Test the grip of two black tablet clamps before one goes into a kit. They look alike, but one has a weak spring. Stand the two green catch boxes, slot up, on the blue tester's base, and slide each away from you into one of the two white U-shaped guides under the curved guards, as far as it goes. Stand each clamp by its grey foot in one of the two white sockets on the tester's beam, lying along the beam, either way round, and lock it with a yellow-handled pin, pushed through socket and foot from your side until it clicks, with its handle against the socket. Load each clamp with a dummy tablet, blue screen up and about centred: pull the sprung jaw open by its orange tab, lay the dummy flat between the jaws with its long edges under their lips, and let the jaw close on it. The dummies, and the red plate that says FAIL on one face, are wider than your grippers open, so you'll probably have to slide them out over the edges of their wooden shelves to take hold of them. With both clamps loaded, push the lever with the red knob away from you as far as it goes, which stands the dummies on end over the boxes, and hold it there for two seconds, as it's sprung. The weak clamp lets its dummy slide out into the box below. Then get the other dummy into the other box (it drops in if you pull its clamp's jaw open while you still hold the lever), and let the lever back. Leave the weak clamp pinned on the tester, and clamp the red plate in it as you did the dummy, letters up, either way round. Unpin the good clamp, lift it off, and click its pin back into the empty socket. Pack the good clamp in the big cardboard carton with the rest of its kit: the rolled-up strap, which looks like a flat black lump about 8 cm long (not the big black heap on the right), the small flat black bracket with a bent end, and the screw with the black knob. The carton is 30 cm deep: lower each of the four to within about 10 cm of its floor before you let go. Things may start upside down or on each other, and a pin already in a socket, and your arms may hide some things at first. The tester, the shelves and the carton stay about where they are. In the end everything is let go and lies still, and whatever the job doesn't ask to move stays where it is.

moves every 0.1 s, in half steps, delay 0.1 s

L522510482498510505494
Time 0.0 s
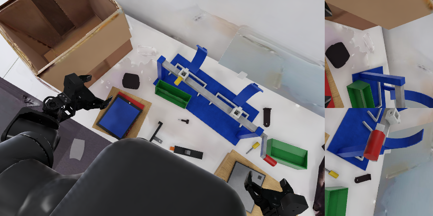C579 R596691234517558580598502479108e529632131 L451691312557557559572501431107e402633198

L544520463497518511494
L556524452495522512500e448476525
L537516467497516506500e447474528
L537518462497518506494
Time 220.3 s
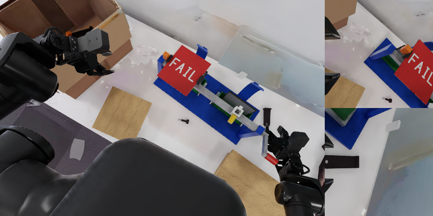C579 R626728277509561579599500489049e591637174 L462663320548586518513513402053e381626255

R494512492 L546536471498512496500
R494512492 L552544466495512496500
R494508494 L536530474496508497500e514520497
R497506495 L533534478498506496500e515520494
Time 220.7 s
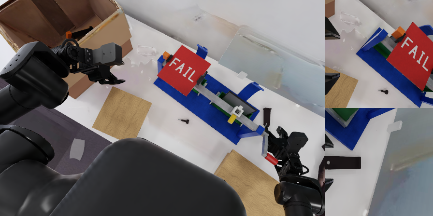C579 R625728276509561579599500489049e591638174 L471669315551585513506512401053e383629255

R498504496 L543544475498508496500
L549552469496508497500
L534534480498506496500
L533536478498506496496
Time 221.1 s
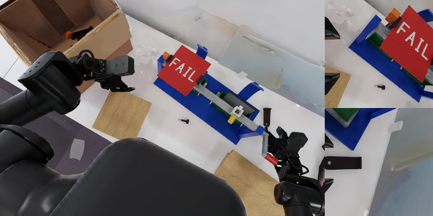C579 R625729276509561578599500489049e591638174 L479677310553584511502511401053e386633255

L540546477498508496500
L548552470496510497500
L531536481
L534536480498506496500
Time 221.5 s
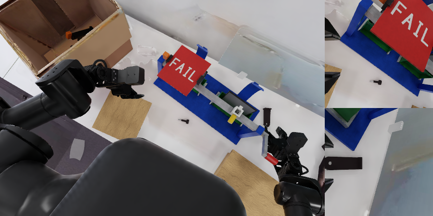C579 R625729276509562578599500489049e591638174 L487685306555583507497510401050e389636255

L542544478498508496500
L548552470496508497500
L533534480499506498500
L533536480498506496495
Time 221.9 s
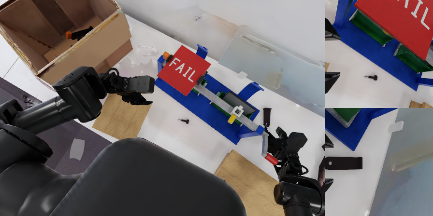C579 R625729276509562578599500489049e591638174 L495693302557582504493510401050e394640255

L541544478498508496495
L548554470496508497500
L533534480
L533534480499506498500
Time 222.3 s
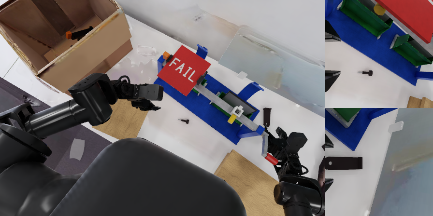C579 R625729276509562578599500489049e591638174 L502702298559581500489509401045e399644255

L542544480499508498500
L548554470496508497500
L533534480498506496500
L531536481499506498500
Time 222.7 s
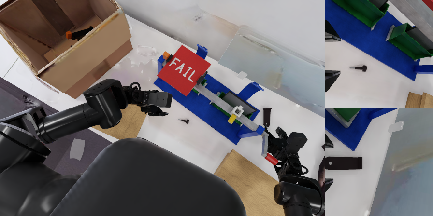C579 R625729276509562578599500489049e591638174 L511710293561579496484508402045e405648255

L541544478499508498500
L546550471498508496500
L531536481
L524530485497504499494
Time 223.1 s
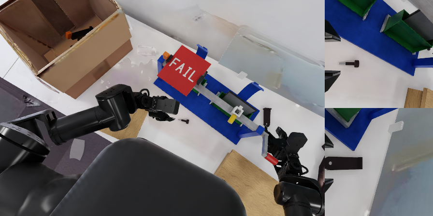C579 R625729276509562578599500489049e591638174 L518718289562578494480508402045e410650255

L527526486499506498494
L525526487
L519522488499504498500
L515516490
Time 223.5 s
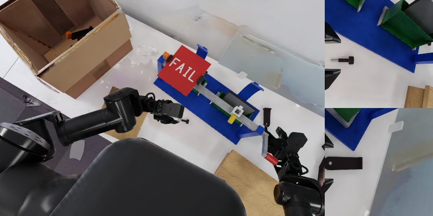C579 R625729276509562578599500489049e591638174 L522723287563577492477508403040e415652255

L511514494
L511510492500502500500
L511510494
L511510494499502498500
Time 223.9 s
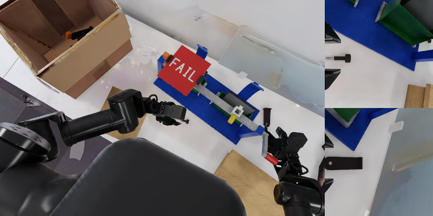C579 R625729276509562578599500489049e591638174 L525725286563577491476508403040e417653255

L509510495
L506510494
L506504494
L503502496
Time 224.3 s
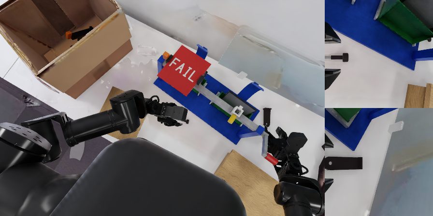C579 R625729276509562578599500489049e591638175 L526727285563577490476508403040e419654255

hold
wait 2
R505514518 L518520495500502500500
R508526532 L528534492
R505520536502498499500 L526530493
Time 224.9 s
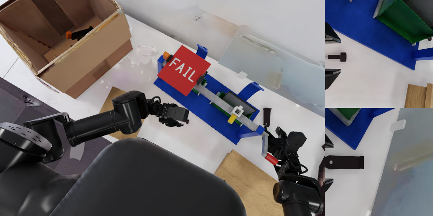C579 R625732277509562578599500489049e590639177 L528729284564576490475508403040e421654255

R505514531 L519526497
R507514526 L519522497
R503512523 L516520496
R504506516 L511512499
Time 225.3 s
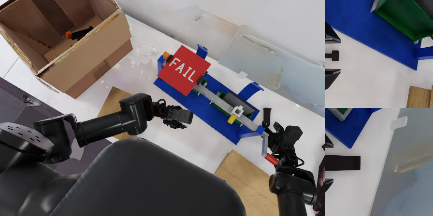C579 R626736282508562578599500490049e587642186 L533735283563577489475507403040e426656255

R503504514 L506510499
R503504514 L508510498
R500504513 L508510498
R500504513 L509508500
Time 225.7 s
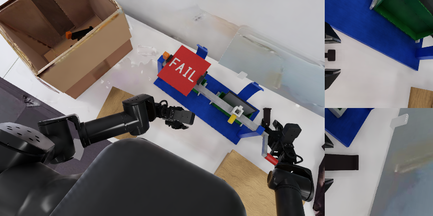C579 R627737285509562578599500490049e585643191 L534737283563577489475507403040e429656255

R502504512 L509510500
R502504512 L508510498
R503500510 L504506498e502498512
R501498506 Le499496512
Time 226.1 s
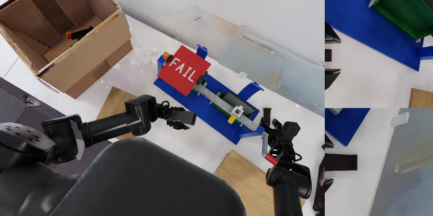C579 R627739286509562578599500490049e584644195 L536738282564576489475507403040e431656256

R500496504500500500460 L497500504501502502460
R499498503500500500460 L498500501500502500460
R501498502502500499462 L496502502500500500473
R502498499500500500472 L496502502501500502481
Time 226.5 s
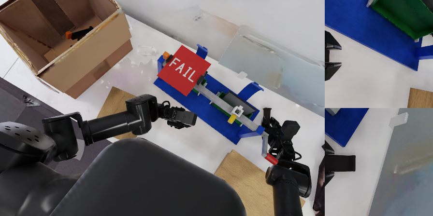C579 R627738287509562578599499490028e584644195 L536738283564576489474508404019e431656257

R500498500501500502472 L496502502501500502481
R500498500501500502472 L497502499500500500481
hold
hold
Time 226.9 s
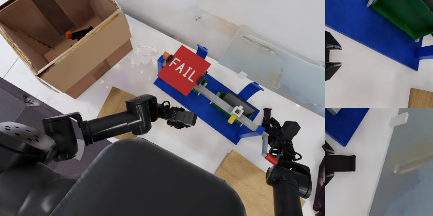C579 R627738287508562578599500490028e585644194 L536738283564576489474508404019e430656257

L496502502
L496502502
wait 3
R496474480 L488468502
R490450460502498499490 L477434503
R486454439 L476422506
R474468434500496500490 L476426506498500496490
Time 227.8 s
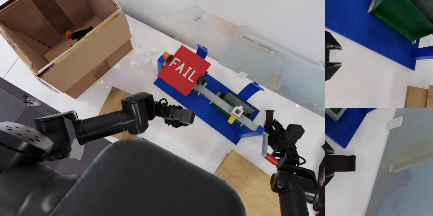C579 R626732282508561579599500490028e589641183 L533731283563577489474508404019e425655257

R472474434500496500490 L474430507
R484486457 L485456506
R485484458502496499490 L479460507496498497490
R481472451 L463454511494496497490
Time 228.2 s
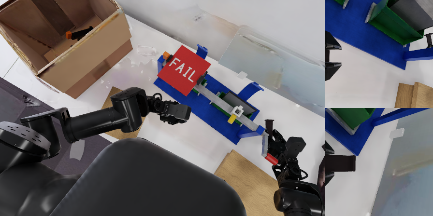C579 R621727272506560579600500492028e592635169 L528719285564576488474507404019e417652258

R482472435500498500490 L455444522495496496490
R485484458 L473464512
R483484459500498500490e500478462 L472464515496498497490
R477470453504496500490e503468453 L464452512493496495490
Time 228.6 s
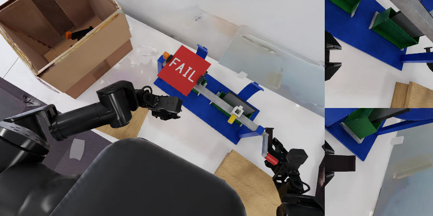C579 R617721262505559580600500494028e595627158 L520710287566573486476503403019e409649258

R474470439 L453444523495496496490
R484484457 L470464511
R462472459500494500490 L460452519494496497490e468484490
R442450449503492501490 L442428519488496495490e453472484
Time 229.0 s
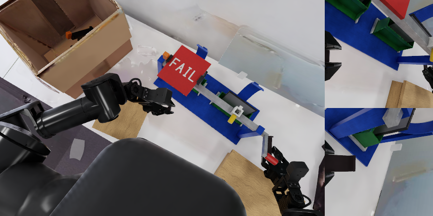C579 R613716253503558581600500496028e596620152 L513701290568571484478500402019e402645258

R420446447502490504490 L428416536493494495490
R409450456500488504490 L427416534492494493490
R415460472500488504490 L438428528493494495490
R425474483500486504490 L447442524495494496490
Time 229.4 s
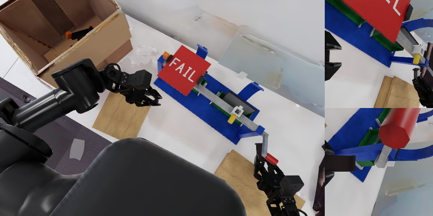C579 R597704245496556583600502504028e601606148 L499684296572566481481492402019e392638255

R429478486501486502490 L453446518495496496490
R457486491500492500490 L469466514
R455500501501486502490 L470464516497498499490
R444508509502480499490 L462452513494498497490
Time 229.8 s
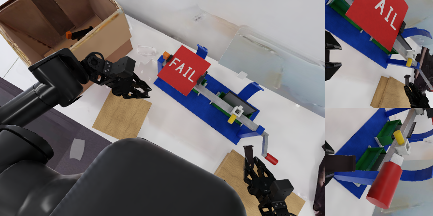C579 R586701243488556582599503512028e603603148 L492676299574564480483490402019e387634253

R438508515502478499490 L455446522495496496490
R461502512502486499490 L469466514
R465508514502486499490e481530490 L467468515497496499490
R453518518502478499490e475544491 L458456515495496498490
